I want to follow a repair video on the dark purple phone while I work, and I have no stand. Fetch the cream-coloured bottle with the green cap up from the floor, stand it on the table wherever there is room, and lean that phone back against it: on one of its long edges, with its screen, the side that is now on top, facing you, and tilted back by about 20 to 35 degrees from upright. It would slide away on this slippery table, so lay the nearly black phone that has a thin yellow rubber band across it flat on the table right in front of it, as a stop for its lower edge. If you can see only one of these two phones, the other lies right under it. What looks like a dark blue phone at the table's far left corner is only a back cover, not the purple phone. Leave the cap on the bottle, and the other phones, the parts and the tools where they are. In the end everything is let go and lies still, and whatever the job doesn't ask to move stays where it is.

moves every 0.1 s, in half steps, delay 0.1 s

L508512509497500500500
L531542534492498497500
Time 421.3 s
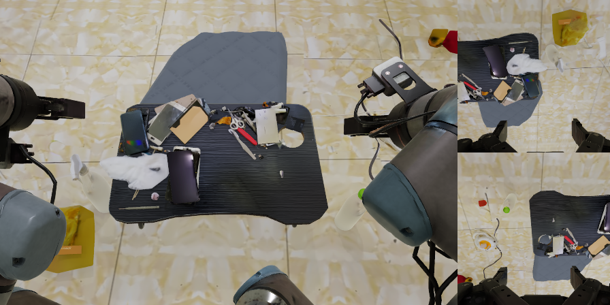C563 R570636329499588547400499500088 L428634334502587549400501503087

L566592570480496494500
L606654604470492493500
L642720624459488490500
L618690599465488493500
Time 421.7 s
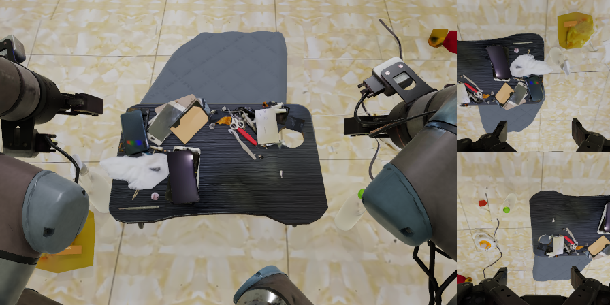C563 R570636329499588547400499500088 L435643341503590543400503501087

L635732594460486494500
L599676560470490496500
L616722554463486497500
L624762537458484500500
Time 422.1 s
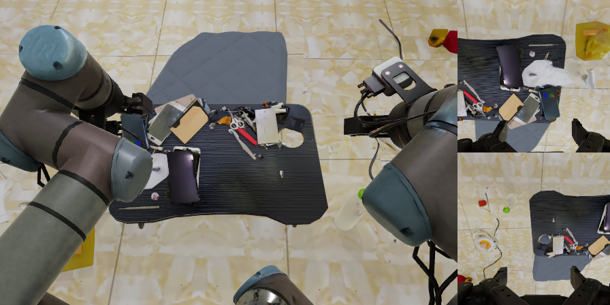C563 R570636329499588547400499500088 L450668353504596529400505496087

L602718526466486500500
L602744509463484503500
L592742490465484504500
L569690488470486504500
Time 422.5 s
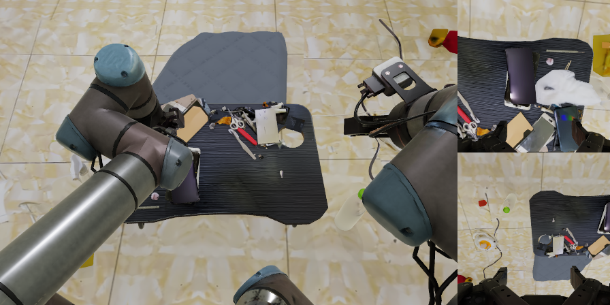C563 R570636329499588547400499500088 L463696357503599514401504489087

L559676478473488504500
L543636478479490504500
L530594482486494503500
L518560487492496503500
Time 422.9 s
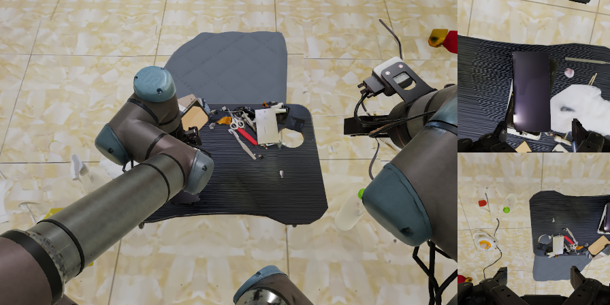C563 R570636329499588547400499500088 L471717355500600503401501483087

L510532493
L504516496
L503508497
L501506499
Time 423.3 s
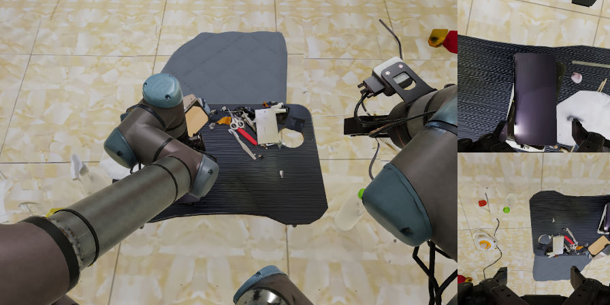C563 R570636329499588547400499500088 L472723354500600500402500482087

hold
hold
hold
hold
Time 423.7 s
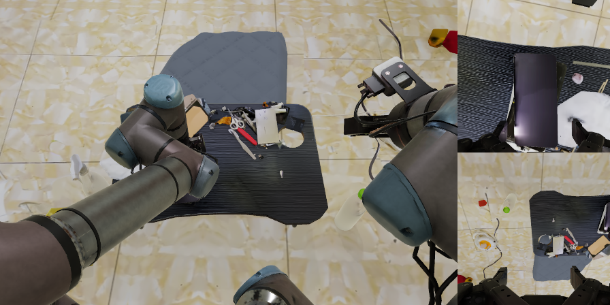C563 R570636329499588547400499500088 L473723354499600500402499482087

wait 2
L501506496
L504512493
L504512493
L504516490
L506516489
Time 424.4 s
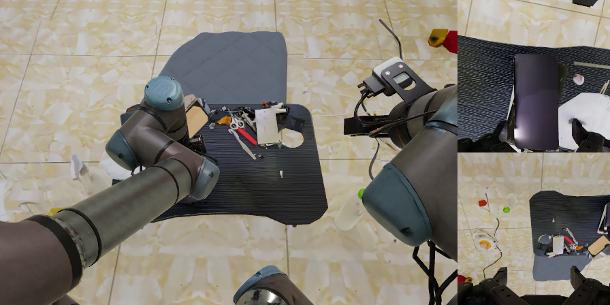C563 R570636329499588547400499500088 L473724353499600500402499482087

L506518489500498500500
L506518489
L504518490
L503516492
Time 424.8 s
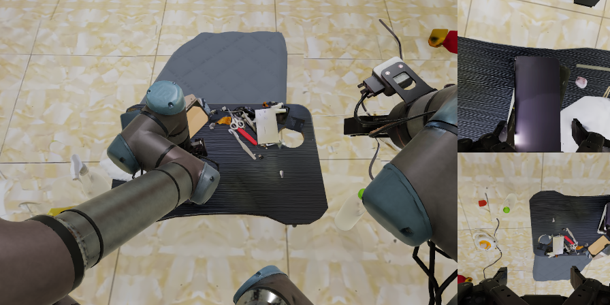C563 R570636329499588547400499500088 L474726352499600500402499481087

L503516492
L501514493
L501512496
L501510496
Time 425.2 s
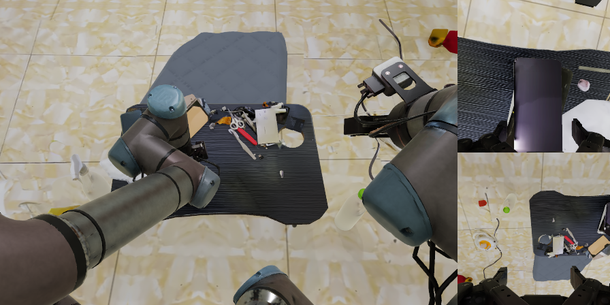C563 R570636329499588547400499500088 L474728351499600500402499481087

L501510496
L501508496
L501508496
L501508496
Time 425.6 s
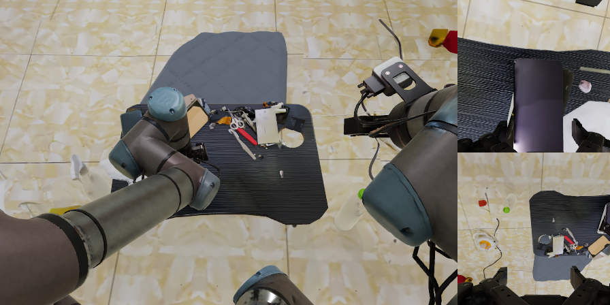C563 R570636329499588547400499500088 L474729350499600500402499481087

L501508496
L501508496
L501508496
L501508496
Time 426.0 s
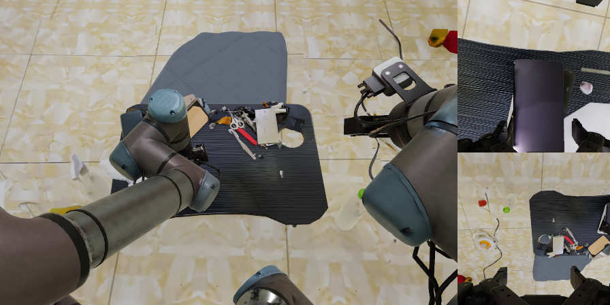C563 R570636329499588547400499500088 L474730350499600500402499481087

L500506497
L500506497
L500508497
L500508500
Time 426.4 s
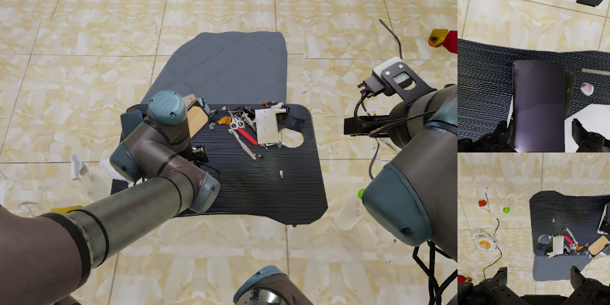C563 R570636329499588547400499500088 L474731350499600500402499481087

L500508500
L500506500
L500504500
hold
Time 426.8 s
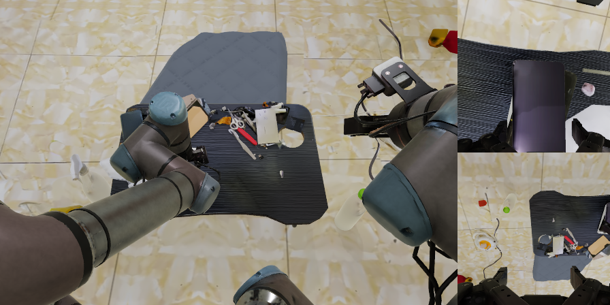C563 R570636329499588547400499500088 L474732350499600500402499481087

hold
L500502500500500500460
L500500500500500500460
L500500500500500500460
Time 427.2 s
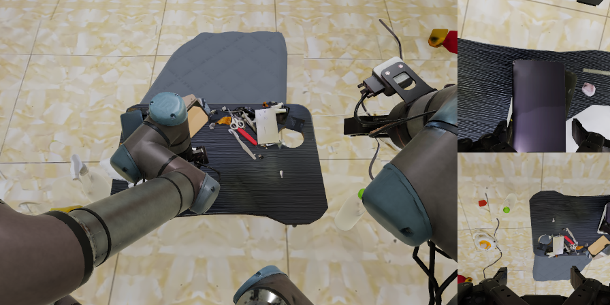C563 R570636329499588547400499500088 L474732350499600500402499481087

hold
L500500500500500500460
L500500500500500500460
L500500500500500500460
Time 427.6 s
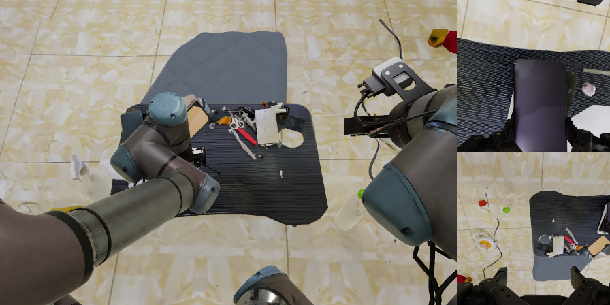C563 R570636329499588547400499500088 L474732350499600500402499481071

L500500500500500500460
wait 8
L500494500
L500490500
L500478500
L500466500
L479452501503490486490
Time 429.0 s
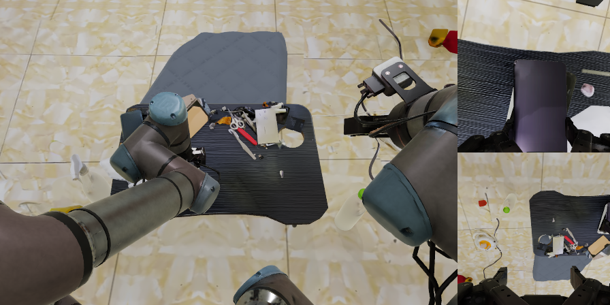C563 R570636329499588547400499500088 L474732349499600500402499481071

L456442504507482473490
L435434505511474460490
L419430504514468452490
L412428505519466448490
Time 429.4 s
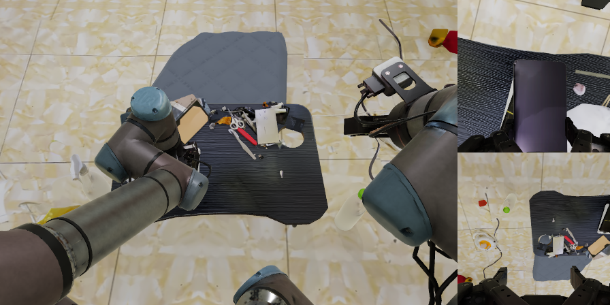C563 R570636329499588547400499500088 L470726350508600502404508475071

L409426505520464446490
L407426505523464446490
L407426505524464448490
L405424507526464449490
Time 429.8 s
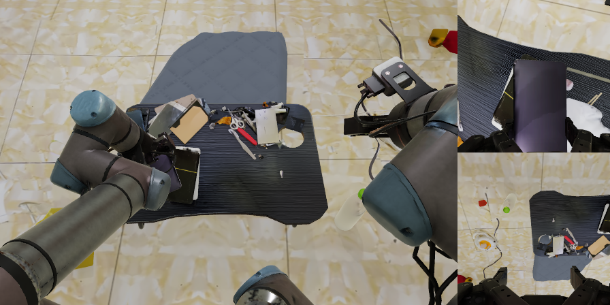C563 R570636329499588547400499500088 L459717350528595512413531462071

L404424505528464449490
L404424505530464451490
L404424505531464452490
L404424505536464453490
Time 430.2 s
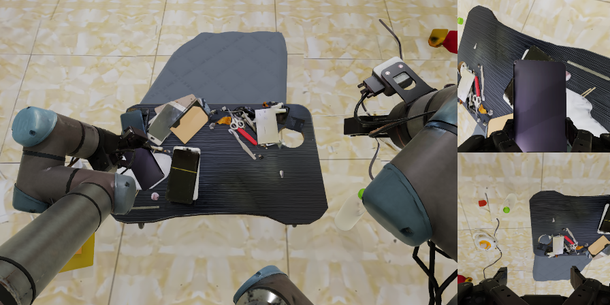C563 R570636329499588547400499500088 L448709351545585528428553455071

L402422504537464455490
L401424505538464456490
L401424505540464458490
L424442503530472468490
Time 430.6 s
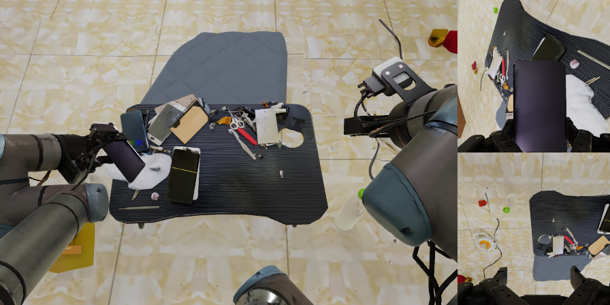C563 R570636329499588547400499500088 L436700352554570547447572454071

L449460500521482479490
L470478498511490489490
L487488499506496494490
L494494500
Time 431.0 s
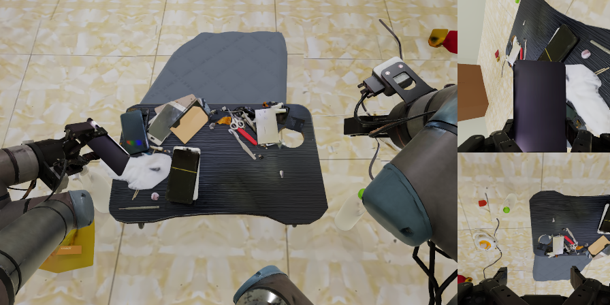C563 R570636329499588547400499500088 L429694352556559558459581458071

L497496500
hold
hold
hold
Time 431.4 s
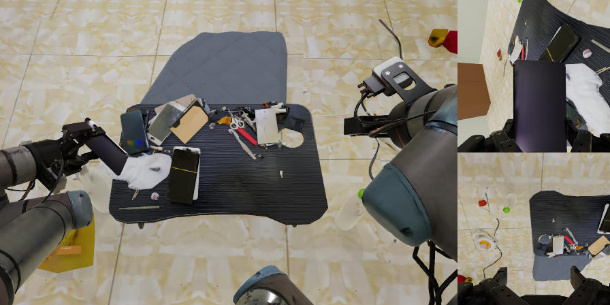C563 R570636329499588547400499500088 L428694352556558559460582458071

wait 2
R499504504
R493514518496500504500
R481532541491500508500
R466556568486500514500
R443582596479500518500
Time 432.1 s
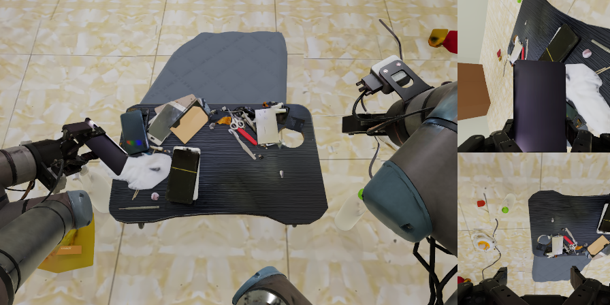C563 R569637331498589546400498500088 L428694352556558559460582458071

R416610620472502520500
R381640638466502520500
R338670647462504515500
R362640614469502511500
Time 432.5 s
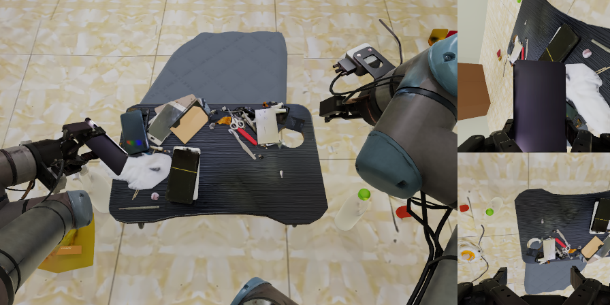C563 R563647342491592538400490501088 L428694352556558559460582458071

R330660607467502507500
R297682594466504503500
R330648570475502500500
R296676559472504497500
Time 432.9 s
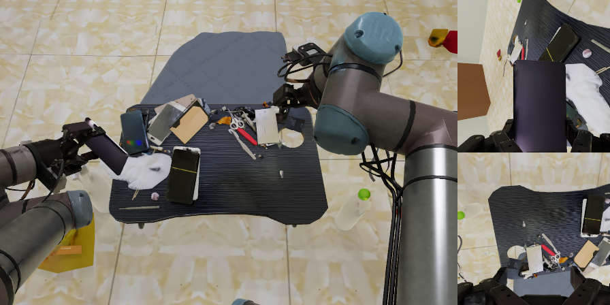C563 R541669358487597522401486504088 L428694352556558559460582458071

R346632535479502496500
R312660523477502491500
R284684504477502489500
R320650498482502490500
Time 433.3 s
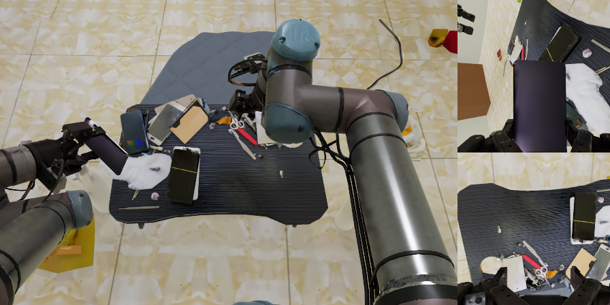C563 R519687364489599512401488507088 L428694352556558559460582458071

R305668480482502487500
R305670463484502484500
R347634466489502489500
R353632454490502487500
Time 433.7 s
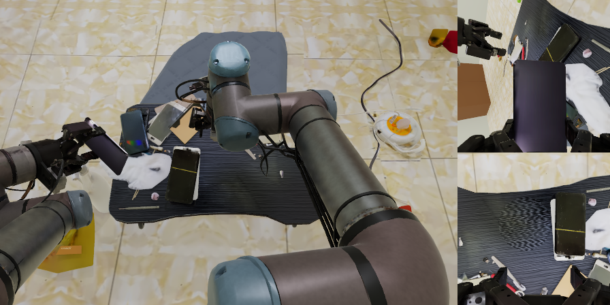C563 R496707362494600504401493508088 L428694352556558559460582458071

R373616451492500489500
R398594457493500490500
R428566470496500493500
R456542481
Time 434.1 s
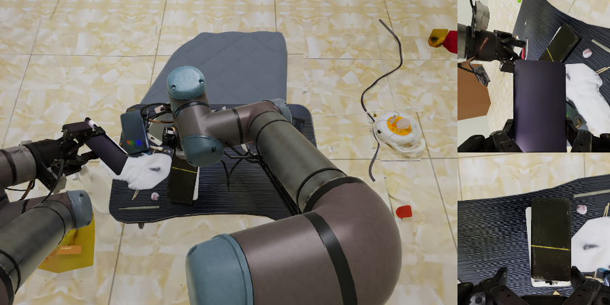C563 R482720357498600501400498509088 L428694352556558559460582458071

R477522491
R489512497
R494506500
R497502500
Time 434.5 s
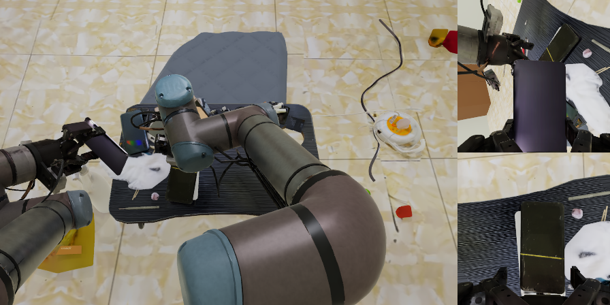C563 R476725355500600500400500509088 L428694352556558559460582458071

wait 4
R497508494501500501500
R497516489504500504500
R494524483504500507500
R493530476506500509500
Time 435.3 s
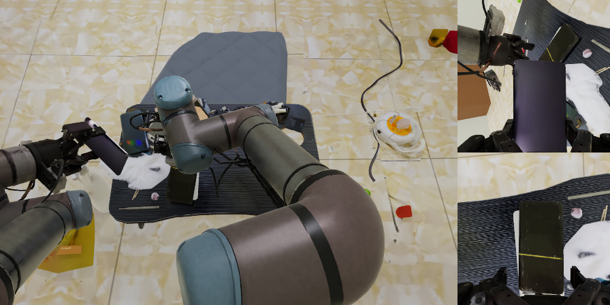C563 R476726355499600501400499509088 L428694352556558559460582458071

R493532476504500507500
R494532477
R496534479
R496536479
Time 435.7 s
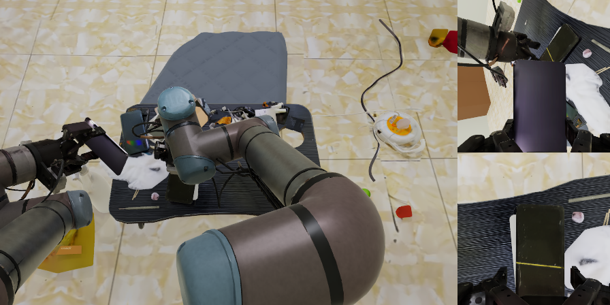C563 R475730353497600503400496509088 L428694352556558559460582458071

R497534483
R499530487
R500520492
R500514494
